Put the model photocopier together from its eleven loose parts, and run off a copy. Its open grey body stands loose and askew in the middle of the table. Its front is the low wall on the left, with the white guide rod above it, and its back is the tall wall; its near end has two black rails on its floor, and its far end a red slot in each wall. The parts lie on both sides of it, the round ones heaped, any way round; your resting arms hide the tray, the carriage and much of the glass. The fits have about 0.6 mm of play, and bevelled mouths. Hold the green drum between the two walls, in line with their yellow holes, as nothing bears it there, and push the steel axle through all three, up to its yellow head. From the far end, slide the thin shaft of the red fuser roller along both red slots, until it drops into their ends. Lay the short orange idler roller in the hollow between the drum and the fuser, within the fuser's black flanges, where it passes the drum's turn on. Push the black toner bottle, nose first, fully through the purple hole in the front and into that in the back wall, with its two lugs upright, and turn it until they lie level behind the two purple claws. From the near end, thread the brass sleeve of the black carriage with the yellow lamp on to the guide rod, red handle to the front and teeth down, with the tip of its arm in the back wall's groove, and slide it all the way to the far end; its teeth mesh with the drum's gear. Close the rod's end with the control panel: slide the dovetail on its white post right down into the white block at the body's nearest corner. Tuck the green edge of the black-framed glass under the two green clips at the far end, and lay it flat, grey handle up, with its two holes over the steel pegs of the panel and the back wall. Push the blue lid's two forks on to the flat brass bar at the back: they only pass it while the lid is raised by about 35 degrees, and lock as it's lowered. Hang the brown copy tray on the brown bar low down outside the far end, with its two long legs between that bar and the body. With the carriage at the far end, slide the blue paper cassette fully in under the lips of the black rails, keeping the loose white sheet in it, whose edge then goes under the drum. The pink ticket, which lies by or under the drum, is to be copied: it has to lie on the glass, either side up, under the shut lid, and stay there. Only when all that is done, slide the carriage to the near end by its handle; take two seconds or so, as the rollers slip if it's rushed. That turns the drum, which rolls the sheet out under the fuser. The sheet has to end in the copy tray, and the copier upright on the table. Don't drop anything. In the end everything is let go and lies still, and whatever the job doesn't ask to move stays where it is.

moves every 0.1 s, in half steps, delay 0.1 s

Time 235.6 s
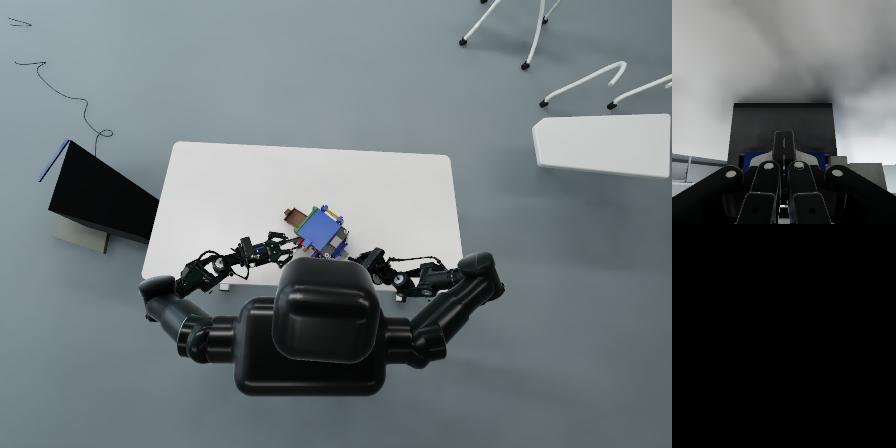C572 R516806319445570545437500422003e596715286 L471792330590524535536499407029e385734274

L491500507e501506492
L491500507e501506492
L491500507
L494502504
hold
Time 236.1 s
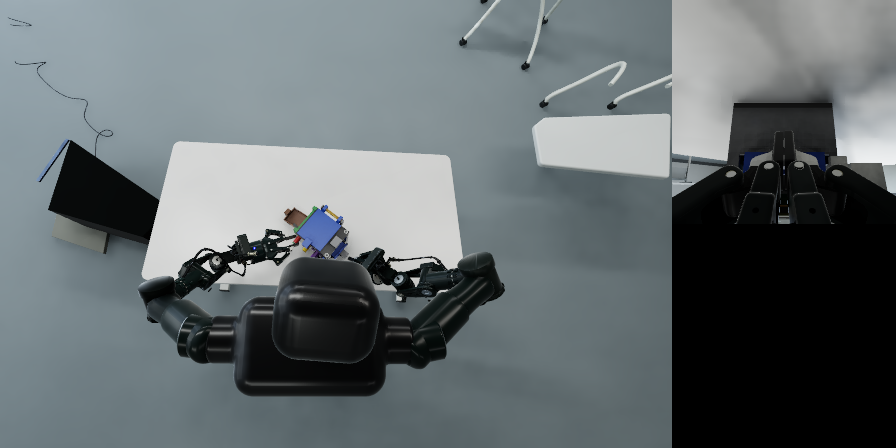C572 R516806319445570545437500422003e596715286 L469792332590524535536499407029e385734274

hold
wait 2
R496500504
R493500507
R491500511
R489500511
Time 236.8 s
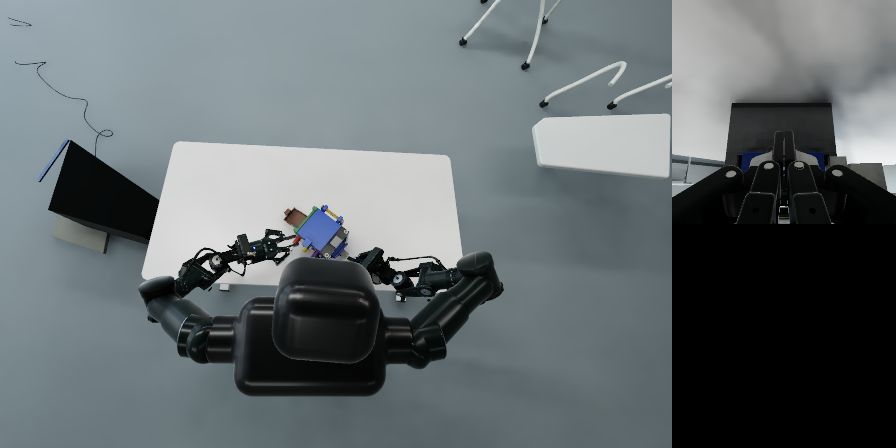C572 R515806319445570545437500422003e595716287 L469792332591524535536499407029e385734274

R489498511
R489498513
R489496515
R489498513
R493498509
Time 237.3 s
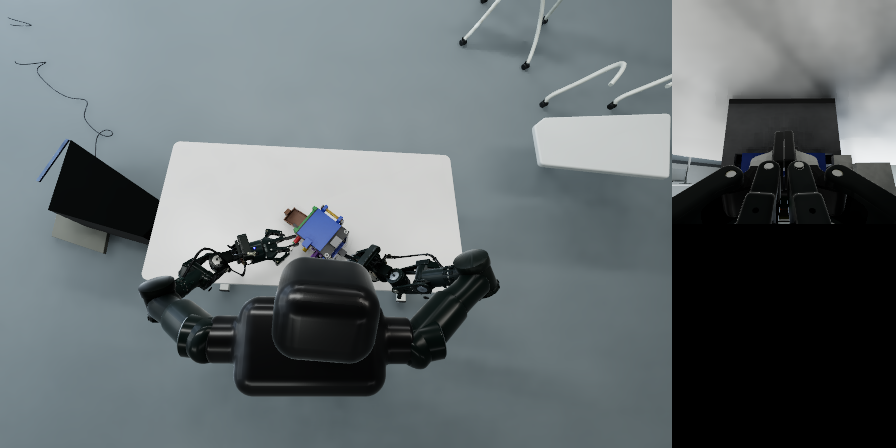C572 R513806321445571545437500422003e594717288 L469792332591524535536499407029e385734274

R496498504
R498498504
R498498504
R498498504
R498498504
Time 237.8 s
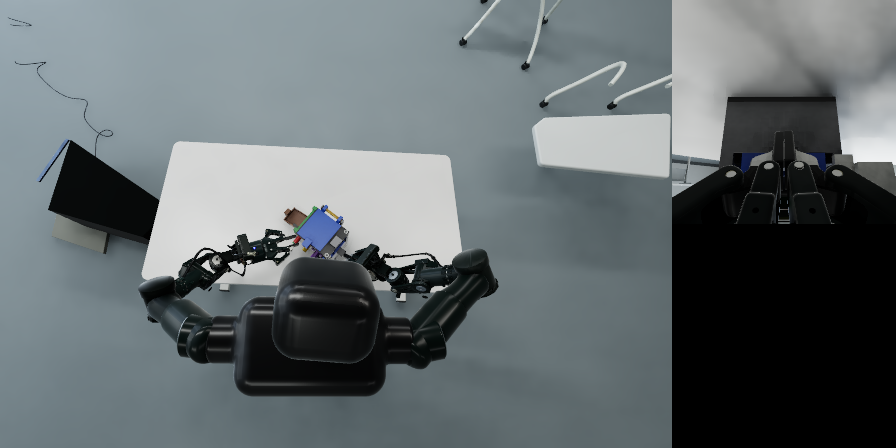C572 R512806322445571545437500422003e593717289 L469792332591524535536499407029e385734274

hold
hold
R506498496
R511498491
R515500489
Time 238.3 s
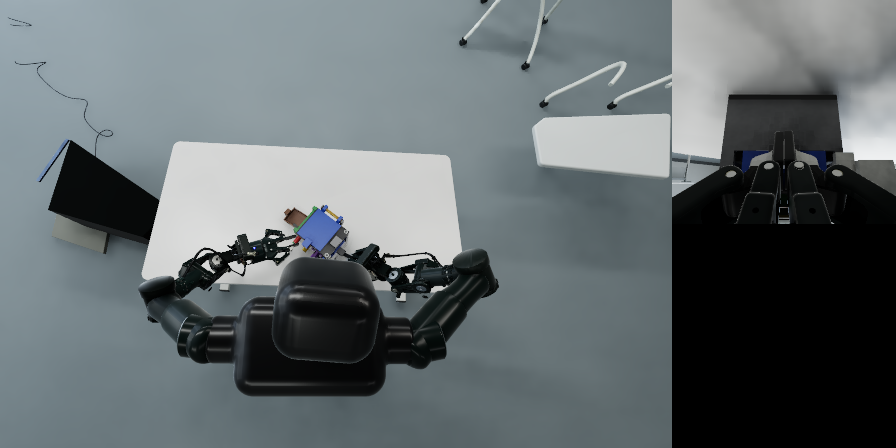C572 R512806322445570545437500422003e594717289 L469792332591524535536499407029e385734274

R511504489
R511504489
R513504485
R515504485
R511504485
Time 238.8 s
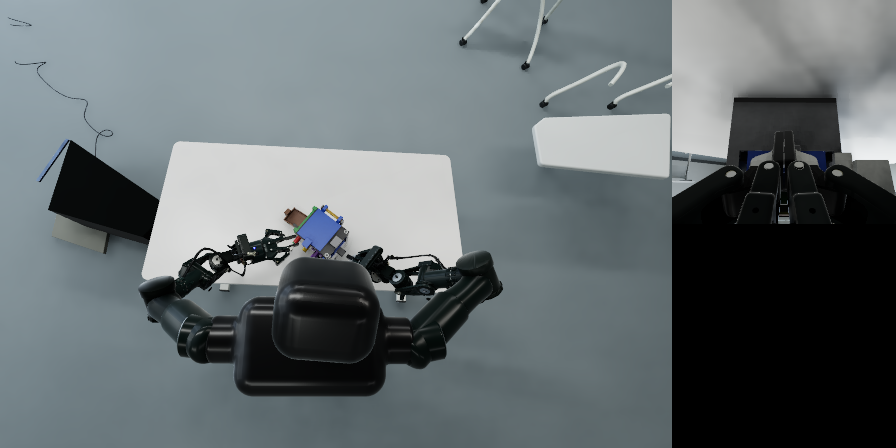C572 R515806320445570545437501422003e595716287 L469792332591524535536499407029e385734274

R507504489
R503504494
R504504496
R502504494
R502504494
R502502496
hold
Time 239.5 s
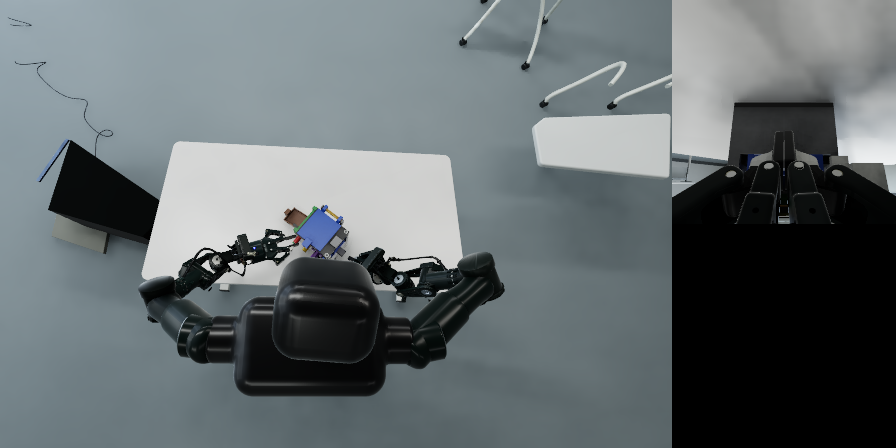C572 R516806319445570545437500422003e596715286 L469792332591524535536499407029e385734274

hold
hold
hold
hold
L502500498
L508500495
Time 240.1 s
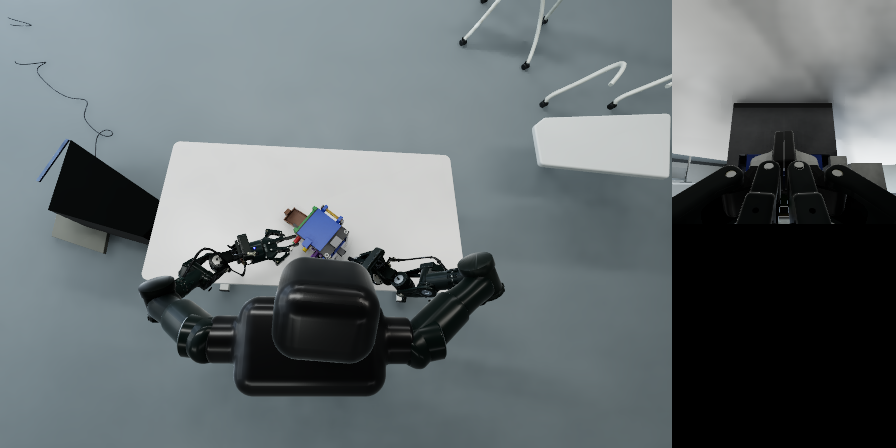C572 R516806319445570545437500422003e596715286 L469792332591524535536499407029e385734274

L509500491
L511500487
L513502485
L514504481
L516502479
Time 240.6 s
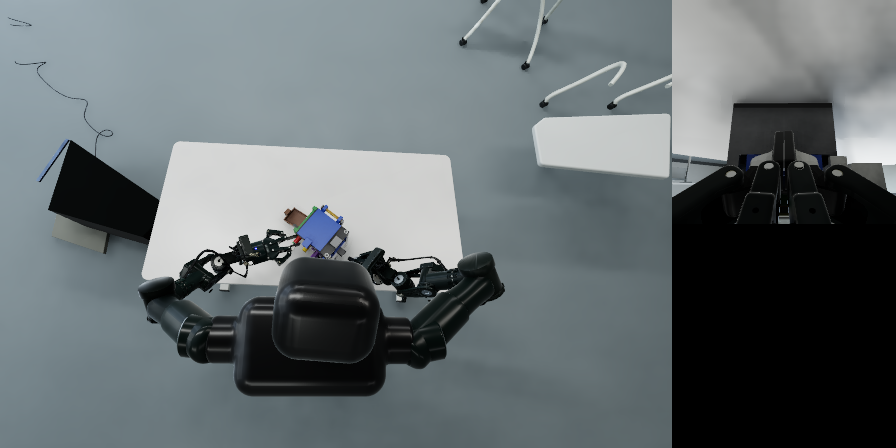C572 R516806319445570545437500422003e596715286 L470792332590524537538500407029e385734273

L518502478
L518502476
L518504476
L516504479
L514504481
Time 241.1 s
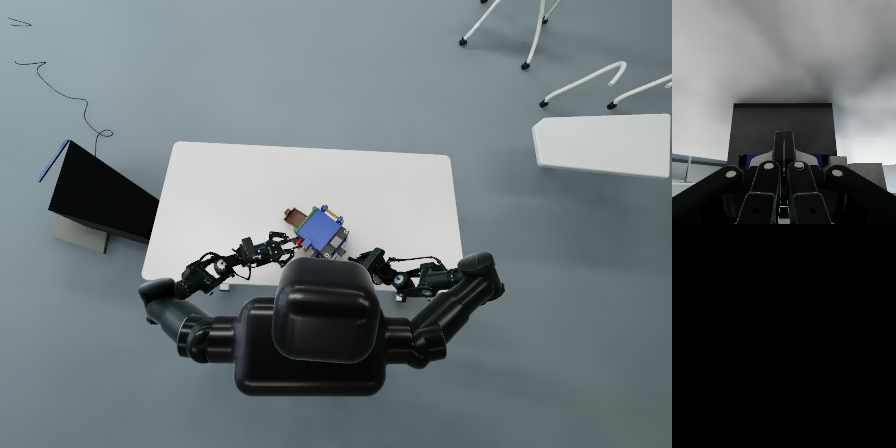C572 R516806319445570545437500422003e596715286 L473791331590524537538500408029e384735273

L512502481
L512502481
L510502481
L511504483
L509504483
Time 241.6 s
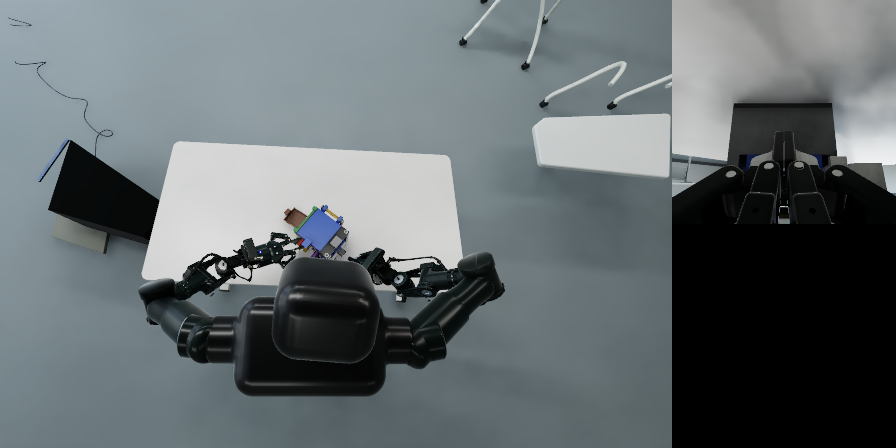C572 R516806319445570545437500422003e596715286 L474791330590524537538500408029e385735272

L511504483
L510504481
L510502481
L510502481
L511504483
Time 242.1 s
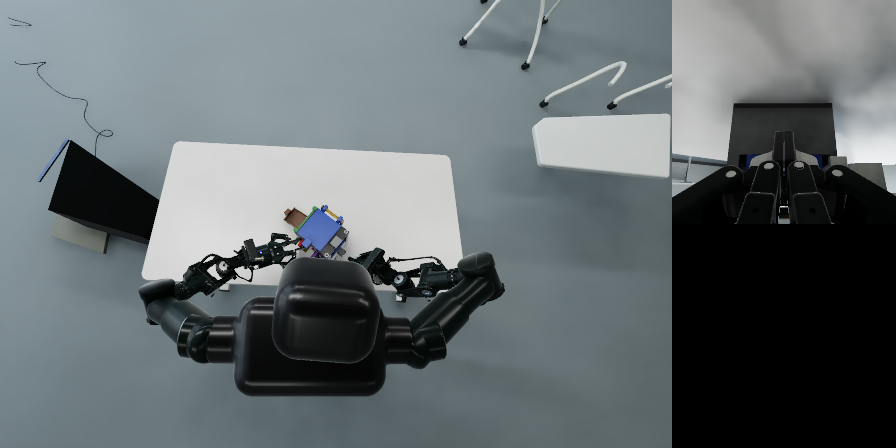C572 R516806319445570545437500422003e596715286 L475791329590524537538500408029e385735272

L511504483
L511504483
L512502481
L512502481
L512502481
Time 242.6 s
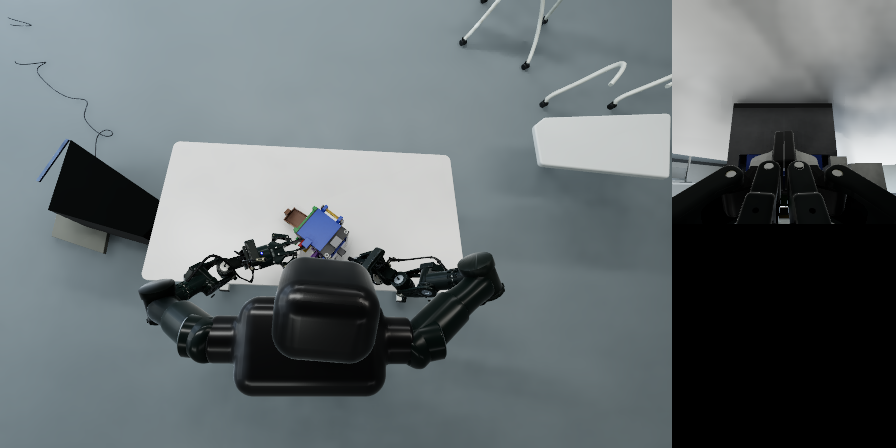C572 R516806319445570545437500422003e596715286 L475791329590524537538500408029e385735272

L510504481
L512504481
L512502481
L512502479
L512502479
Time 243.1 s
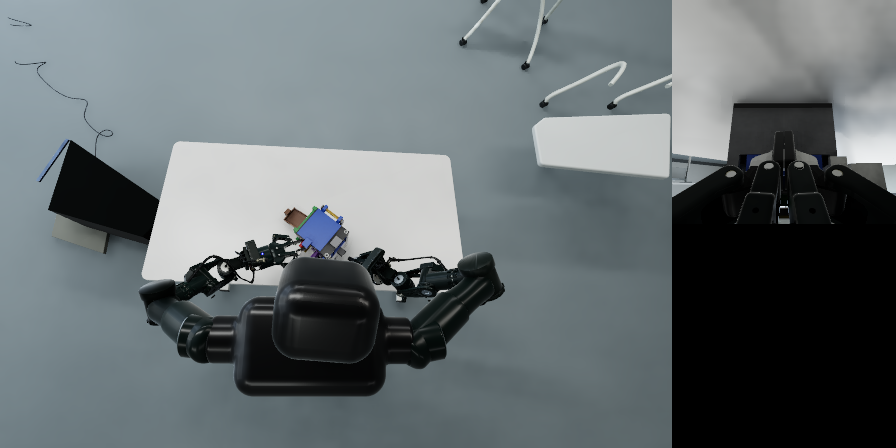C572 R516806319445570545437500422003e596715286 L476792328589524537539500408029e385735272

L512502479
L512502479500506500500
L512502479500506500500
L514502479498506500500
L514502479498506498500
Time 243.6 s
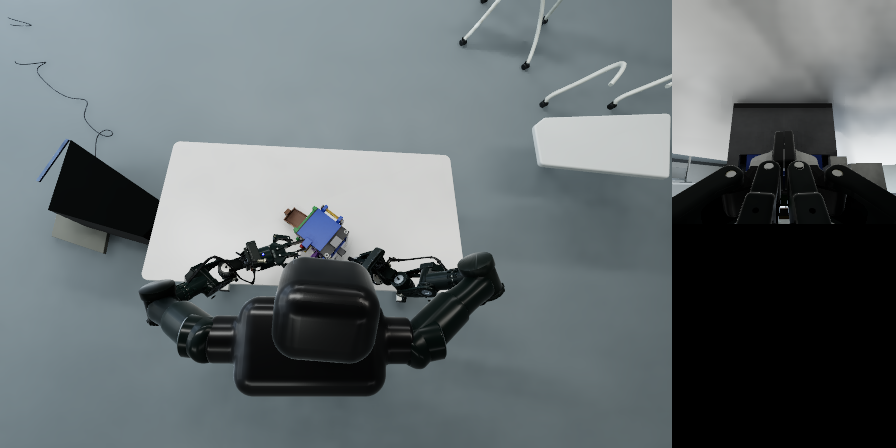C572 R516806319445570545437500422003e596715286 L476792328589525538539501408029e385735272

L512502479
L512502479
L514502479
L514502479
L514502477
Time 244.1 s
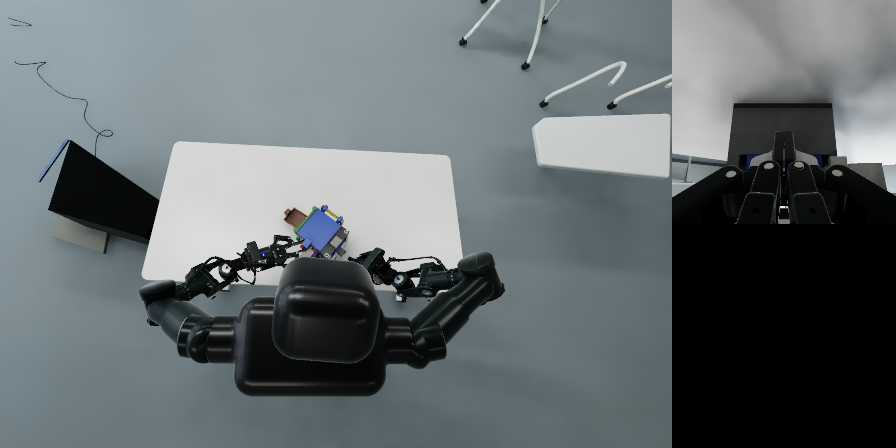C572 R516806319445570545437500422003e596715286 L477792327590524537538501408029e385735272

L514502479
L514502479
L514502479
L512502479
L514502479
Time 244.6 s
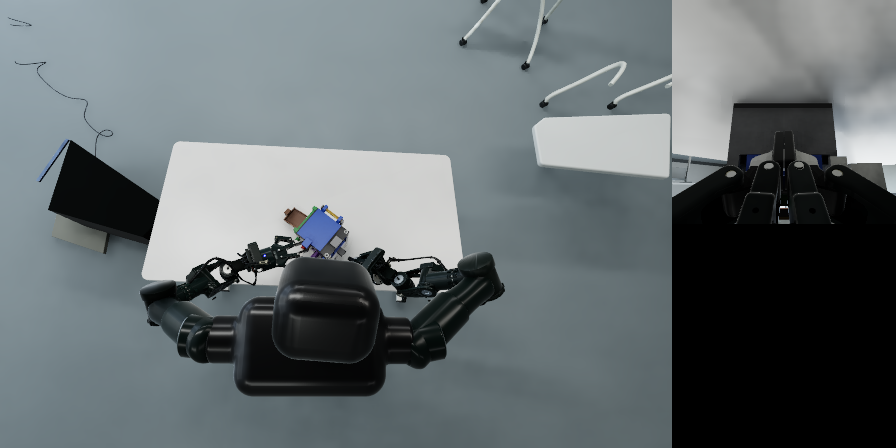C572 R516806319445570545437500422003e596715286 L478792327590524537538501408029e385736272

L514502479
L514502479
L514502479
L514502477
L514502477
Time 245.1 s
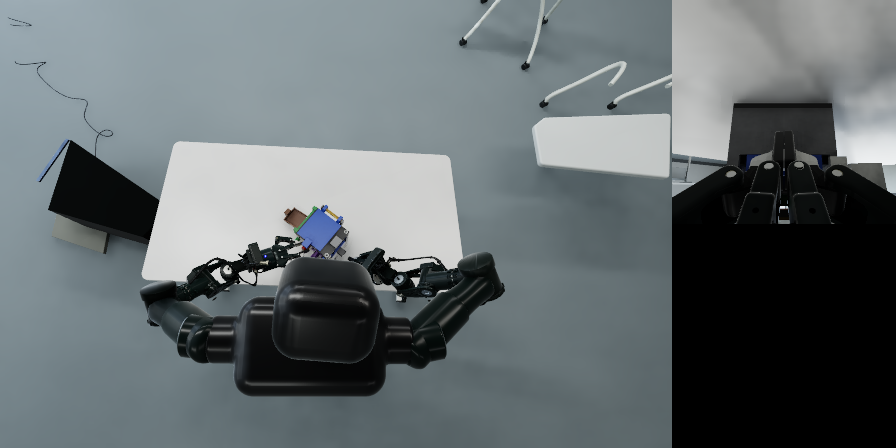C572 R516806319445570545437500422003e596715286 L478792326589524538538501408029e385736271

L514502477
L516502477498506500500
L516502477498506500500
L514502479
L512502481
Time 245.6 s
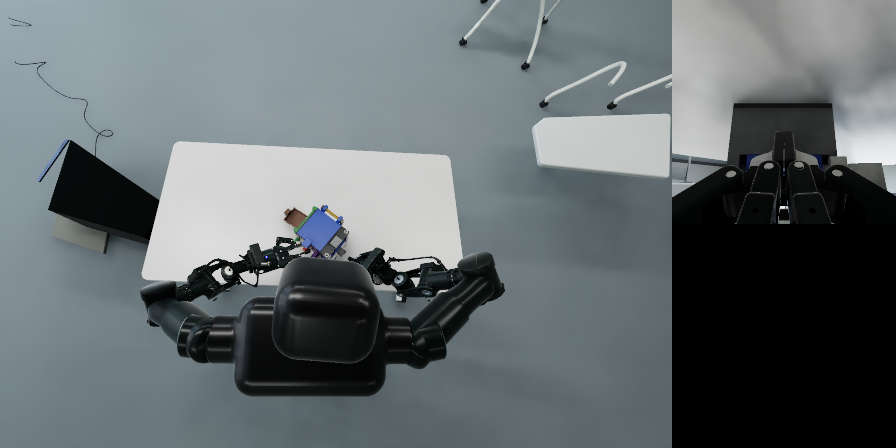C572 R516806319445570545437500422003e596715286 L479792326589525537538501408029e385736271

L510502481
L510502481
L510502481
L509502485
L505500492
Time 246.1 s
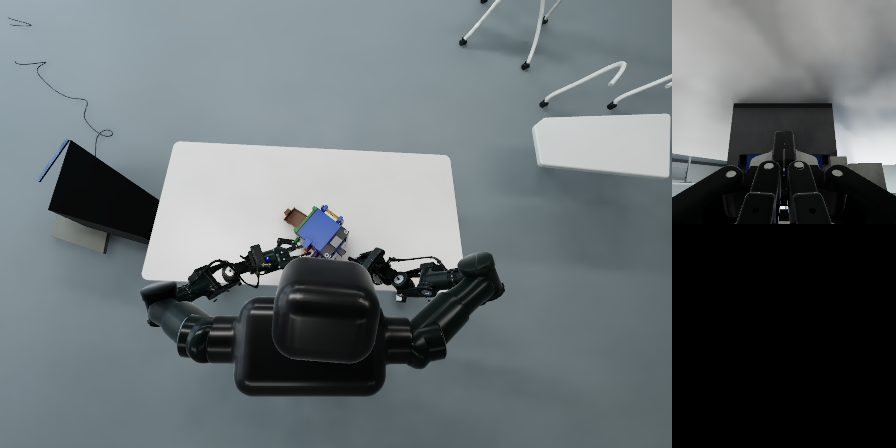C572 R516806319445570545437500422003e596715286 L480792324590524536537500407029e385736271

L503500492
L502502494
L502502494
L500500500
hold
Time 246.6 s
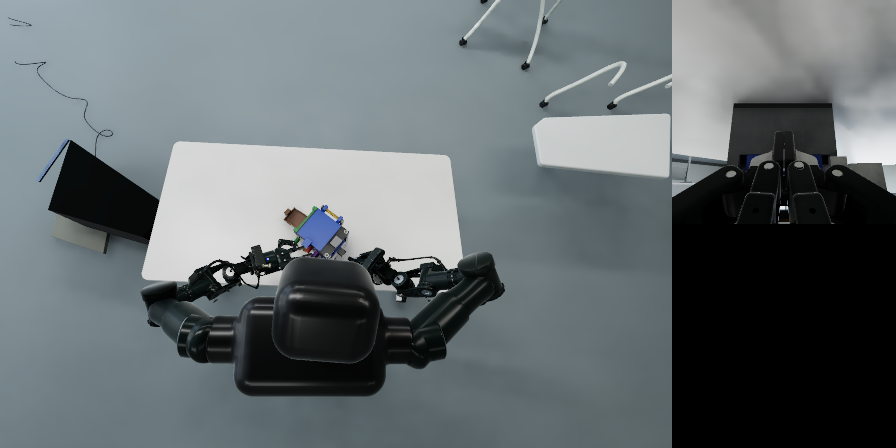C572 R516806319445570545437500422003e596715286 L481792323590524535536500407029e385736271

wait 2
L494500504
L489500509
L483500513
L480498520
L480496524
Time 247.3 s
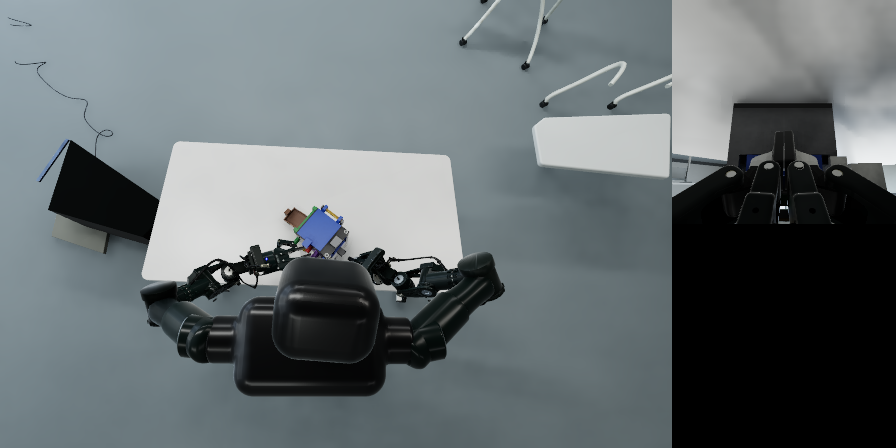C572 R516806319445570545437500422003e596715286 L479792323591525534535499406029e385736271

L480496526
L486496521
L484496523
L480496528
L480496528502494500500
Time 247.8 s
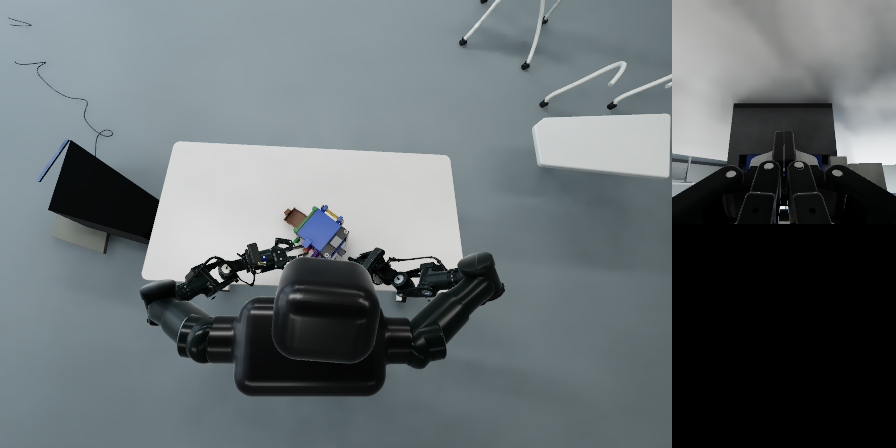C572 R516806319445570545437500422003e596715286 L478792324591525532534499406029e385735272

L480496530502494500500
L480494530502494500500
L482494526
L488494523
L492494519
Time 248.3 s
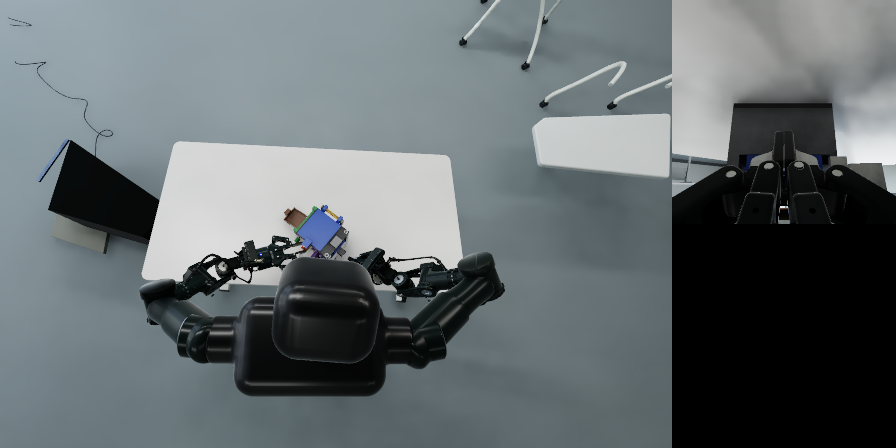C572 R516806319445570545437500422003e596715286 L475793326591525533534498406029e385735272

L494494519
L494494519
L493494517
L493494517
L493494517
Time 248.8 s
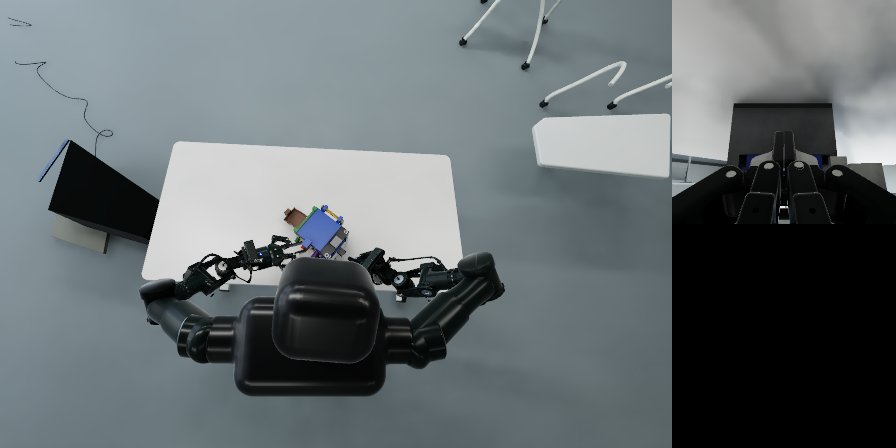C572 R516806319445570545437500422003e596715286 L475793327591525533535499406029e385735272

L495496514
L497496510
L499496508
L499496508
L499496508
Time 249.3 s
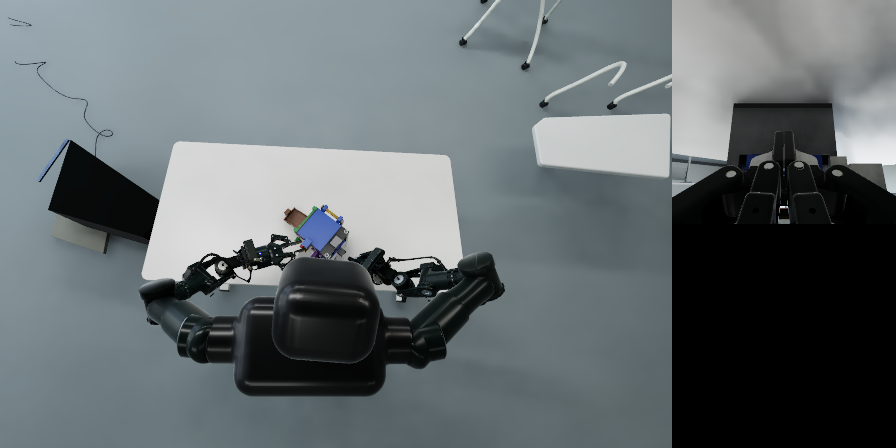C572 R516806319445570545437500422003e596715286 L474793328591525534535499406029e385735273

L499496508
L499496508
L499496508
L498496506
L498496506
L498496506
L498498506
L498498506
L498498506
L498498506
L498498504
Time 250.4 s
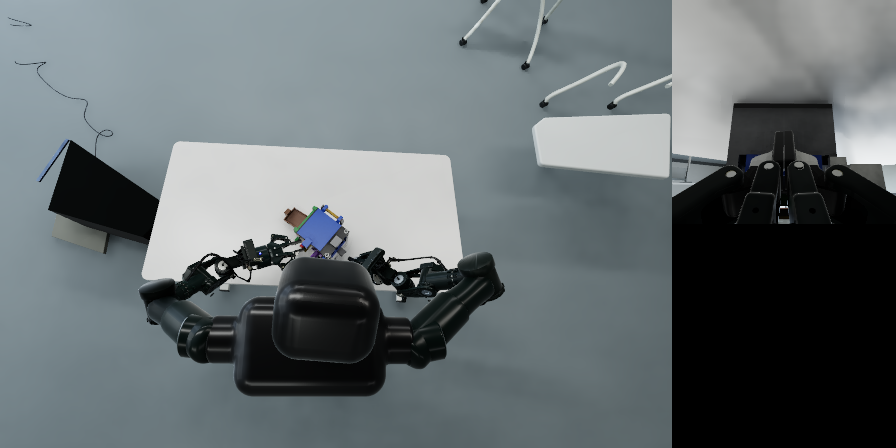C572 R516806319445570545437500422003e596715286 L474792328591525534536499407029e385735273

L498498504
L498498506
L498498504
L498498504
L500498504
L500498504
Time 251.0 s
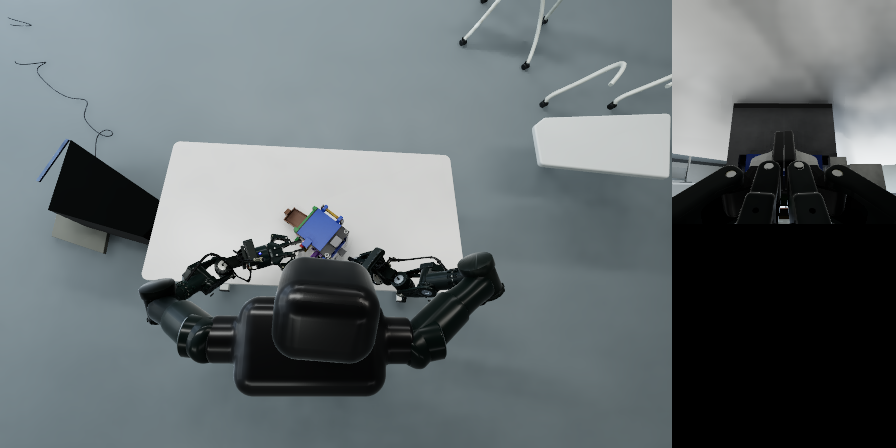C572 R516806319445570545437500422003e596715286 L474792328591525534536499407030e385735273

L495498508
L489498513
L485496517
L485496517
L487498515
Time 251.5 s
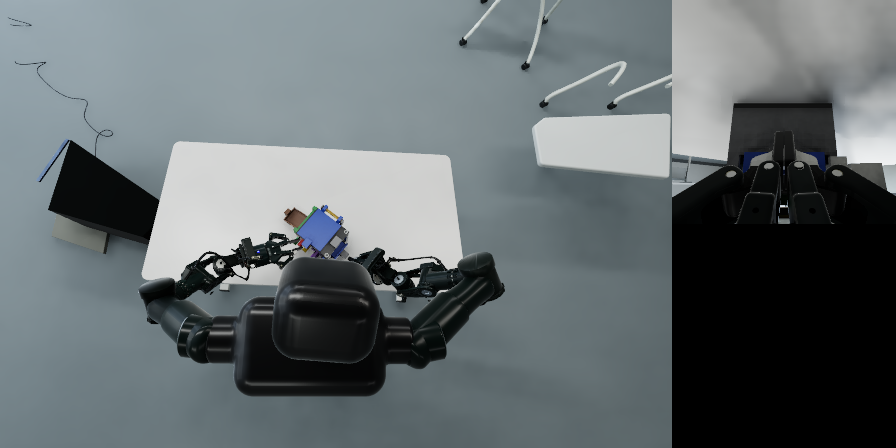C572 R516806319445570545437500422003e596715286 L472792330591524535536499407030e385735273

L487500511
L493500507
L494500504
L492500505
L492500505
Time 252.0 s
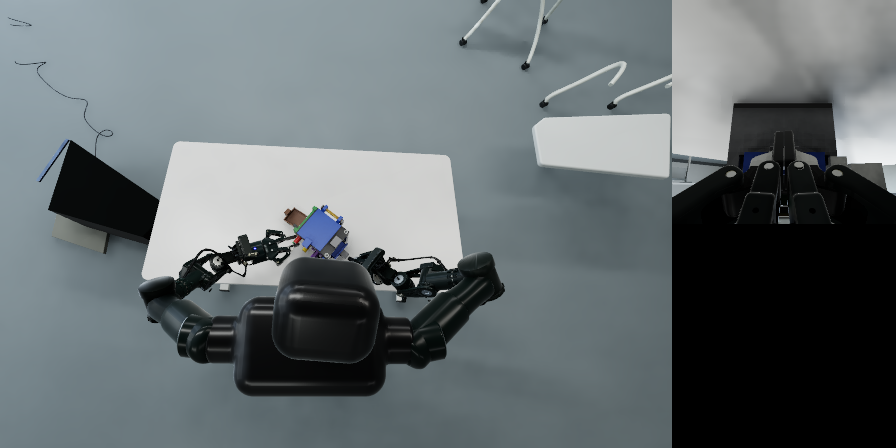C572 R516806319445570545437500422003e596715286 L469792332590524535537499407029e385734274

hold
hold
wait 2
R496500504
R493500507
R489500509
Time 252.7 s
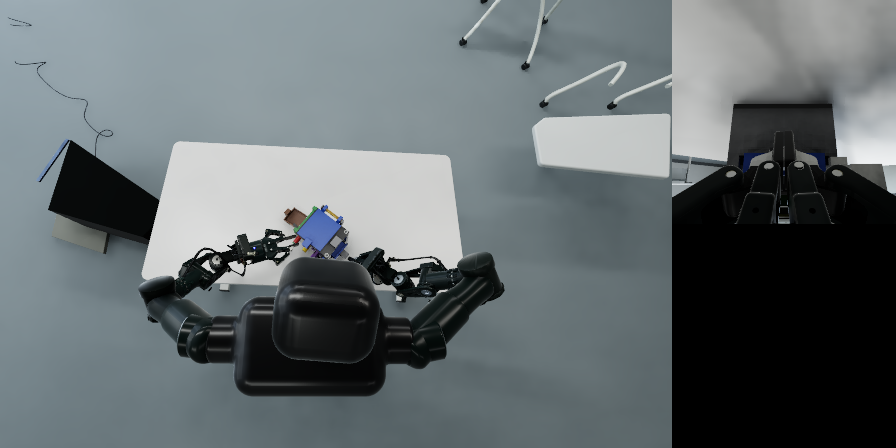C572 R516806319445571545437500422003e596716287 L469792332591524535536499407029e385734274

R487498511
R487498513
R487498513
R487496513
R487498511
